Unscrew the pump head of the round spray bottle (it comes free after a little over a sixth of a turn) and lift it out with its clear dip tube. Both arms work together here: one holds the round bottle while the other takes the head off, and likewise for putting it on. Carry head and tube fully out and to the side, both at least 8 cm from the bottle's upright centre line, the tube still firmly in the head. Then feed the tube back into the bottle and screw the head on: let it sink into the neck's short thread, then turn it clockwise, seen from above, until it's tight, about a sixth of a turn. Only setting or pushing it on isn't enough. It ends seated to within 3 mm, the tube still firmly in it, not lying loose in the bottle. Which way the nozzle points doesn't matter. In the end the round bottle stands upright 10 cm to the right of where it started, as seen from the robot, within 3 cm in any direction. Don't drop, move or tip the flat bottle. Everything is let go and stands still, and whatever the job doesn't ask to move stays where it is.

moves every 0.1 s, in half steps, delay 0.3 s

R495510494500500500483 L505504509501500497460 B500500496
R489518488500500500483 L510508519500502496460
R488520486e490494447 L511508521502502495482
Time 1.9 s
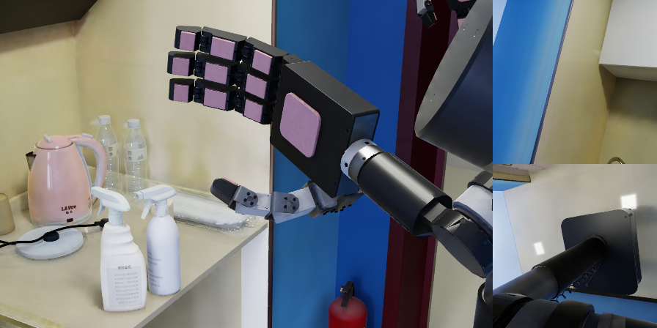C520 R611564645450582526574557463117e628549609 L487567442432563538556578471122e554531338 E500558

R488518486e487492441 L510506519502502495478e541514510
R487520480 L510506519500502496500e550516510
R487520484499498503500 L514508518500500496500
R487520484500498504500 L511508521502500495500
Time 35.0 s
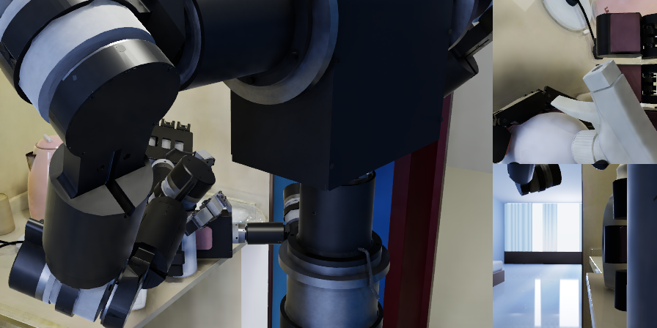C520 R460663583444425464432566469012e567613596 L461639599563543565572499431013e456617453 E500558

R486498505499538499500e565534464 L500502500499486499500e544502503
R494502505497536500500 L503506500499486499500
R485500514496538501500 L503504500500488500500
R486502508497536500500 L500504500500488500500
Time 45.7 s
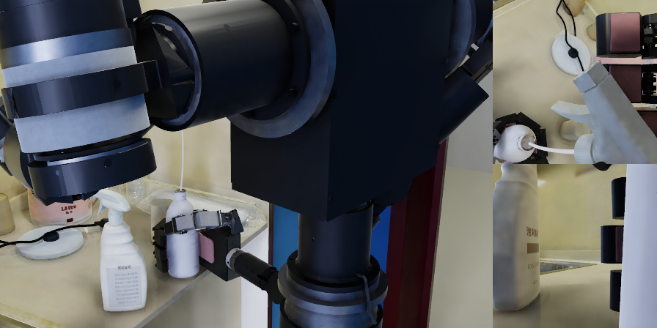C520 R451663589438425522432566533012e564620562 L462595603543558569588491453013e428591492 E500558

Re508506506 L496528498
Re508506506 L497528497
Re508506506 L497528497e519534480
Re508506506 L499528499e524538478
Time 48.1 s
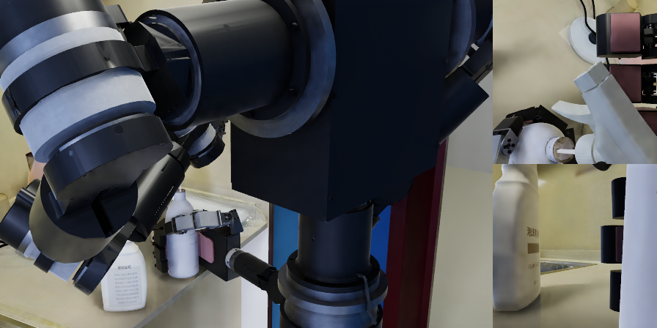C520 R451663589438425522432566533012e564620562 L461625601543558569588491453013e443616473 E500558

Re508506506 L500510500e519510491
Re508506506 L501510499
Re508506506 L500508500
Re508506506 L500506500
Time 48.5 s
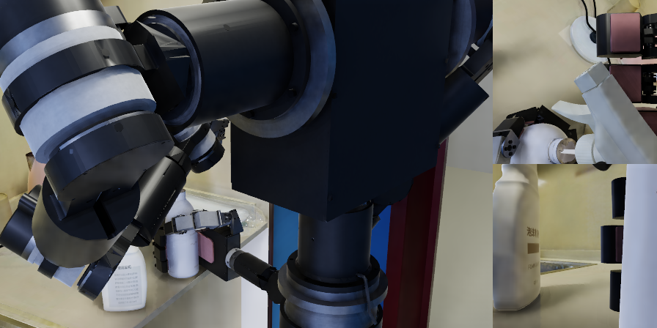C520 R451663589438425522432566533012e564620562 L460627601543558569588491453013e444617472 E500558

Re508506506 L500506500
Re508506506 L500506500
Re508506506 L499506499
Re508506506 L500506500e513506493
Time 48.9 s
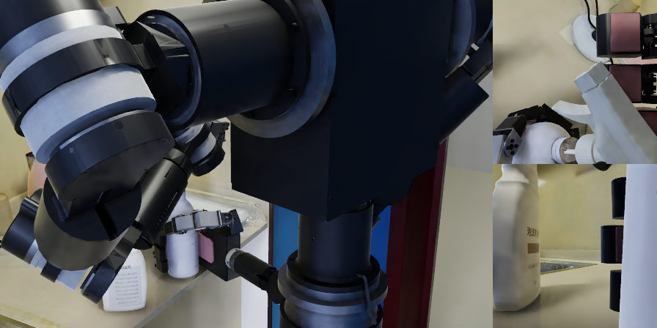C520 R451663589438425522432566533012e564620562 L460629601543558569588491453013e446618471 E500558

Re508506506 L500506500e516506494
Re508506506 L501506499
Re508506506 L500504500
Re508506506 L500506500
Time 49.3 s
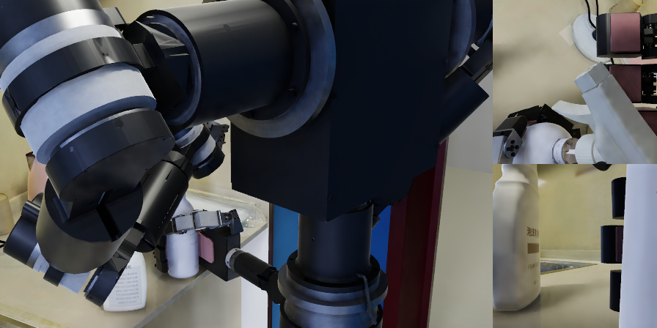C520 R451663589438425522432566533012e564620562 L460630601543558569588491453013e447618470 E500558

Re508506506 L500506500
Re508506506 L500506500
Re508506506 L500506500
Re508506506 L500504500
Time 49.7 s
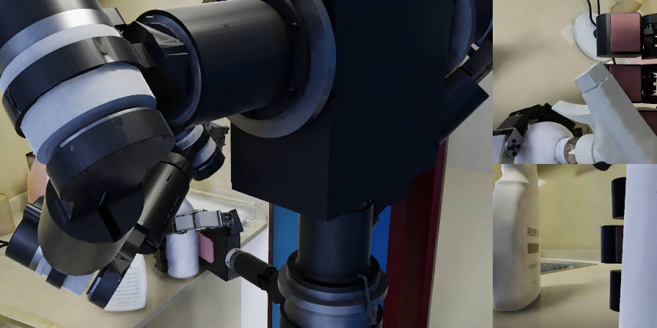C520 R451663589438425522432566533012e564620562 L460631601543558569588491453013e447619470 E500558

Re508506506
Re508506506
Re508506506
Re508506506 Le510504496
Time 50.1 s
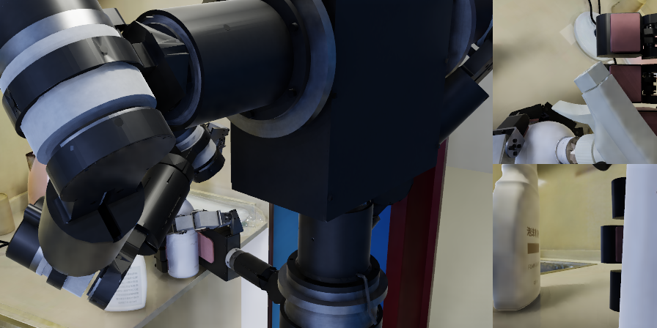C520 R451663589438425522432566533012e564620562 L460631601543558569588491453013e448619470 E500558

Re508506506 Le510504496
Re508506506
Re508506506
Re508506506
Re508506506
Re508506506
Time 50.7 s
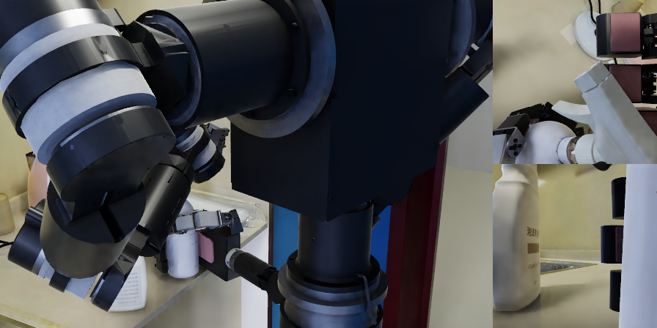C520 R451663589438425522432566533012e564620562 L460632601543558569588491453013e449620469 E500558

Re508506506
Re510508502 L500508497497500500500
Re510508502 L500516497
Re510506505 L500518500
Re510506505 L501518499
Re510506505 L501516499
Re510506505 L500516500
Re508506506 L500516500
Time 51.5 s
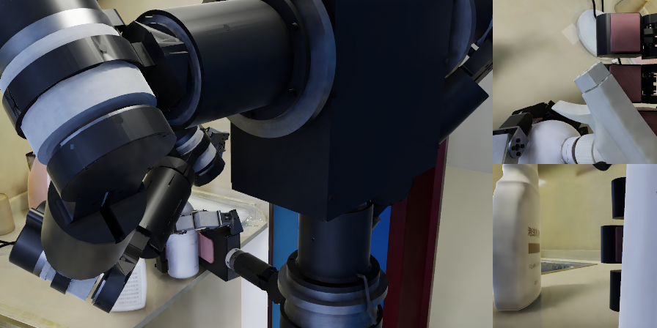C520 R451663589438425522432566533012e564620562 L461634601543558569588490453013e449620469 E500558

Re508506506 L500516497
Re508506506 L500516497
Re508506506 L500516500
R500502500500498500500e518512508 L500508500
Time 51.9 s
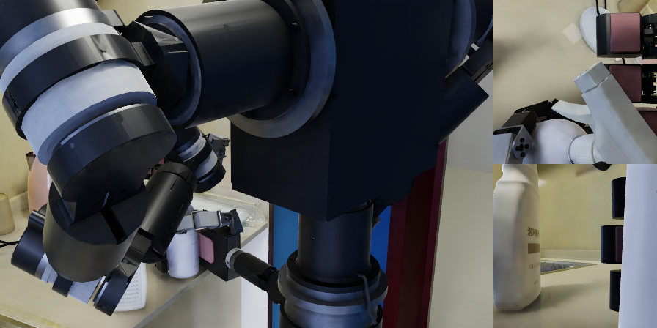C520 R451663589438425522432566533012e564620562 L461638601543558569588491453013e450621468 E500558

R501502499500496500500e528518510 L500502500499502499500e509504495
R503500494500490500500e548528513 L500502500499504499500e502506493
R503500494500486500500 L501504499500506497500
R509502492500480500500 L500502500501508499500
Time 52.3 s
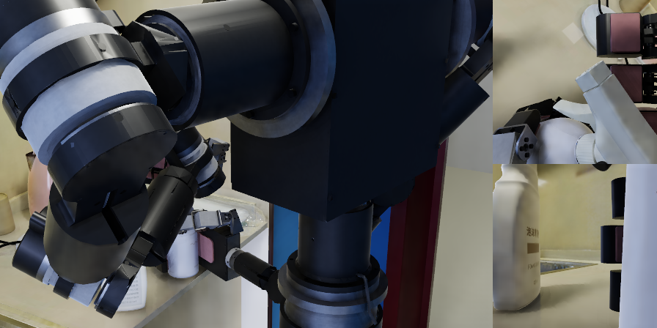C520 R451663589437425521432566532012e566621562 L461640601543559568588491453013e450621467 E500558

R510502488500472500500 L497502500501510499500
R515502486500466500500e576532541 L499502499501514499500
R518502484500464500500e569526548 L499502499501516499500
R522504491500466497500 L497502500503516497500
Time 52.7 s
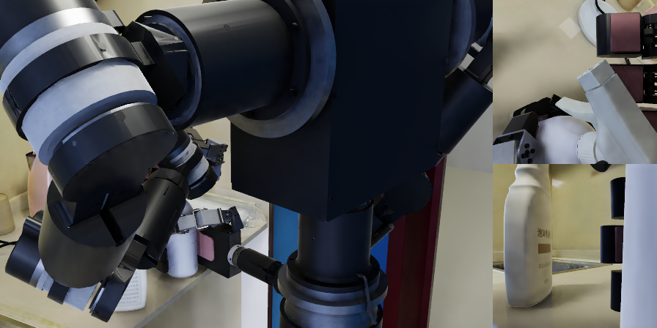C520 R451663588435425513428566523012e576627568 L461640600548558566585489448013e447622465 E500558

R519502482501462499500 L497500500501514499500e466500490
R512502486500478500500 L497500500500508500500e488502492
R512502486501478499500 L497500500501508499500
R516502479499468499500 L499500499501512499500
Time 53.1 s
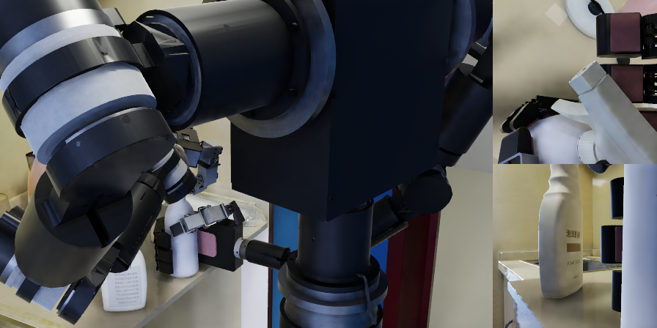C520 R454663586434425498425566506012e588632579 L461640600556556561578489439013e439621464 E500558

R515504484501476499500 L497500500503508500500
R515504484501478499500 L497500500503508500500
R516504482499474499500 L500502497501510499500
R518506484500476497500 L497500500500508500500
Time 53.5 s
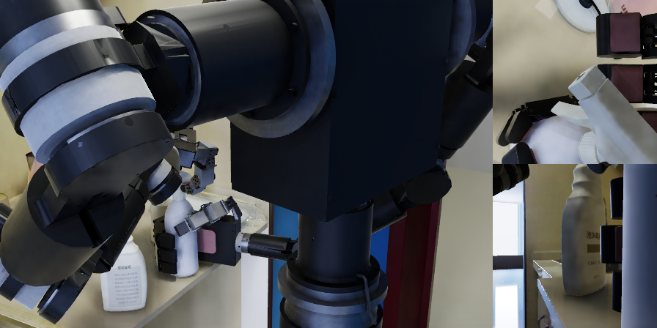C520 R456663585436425484425565490012e592633594 L461640600561555557573489432013e432620463 E500558

R513506485500484497500e505498520
R513506485500484497500e504498513 L499500499503506500500
R515506486500482497500 L500502497503508500500
R515506486501482499500 L499502499500506500500
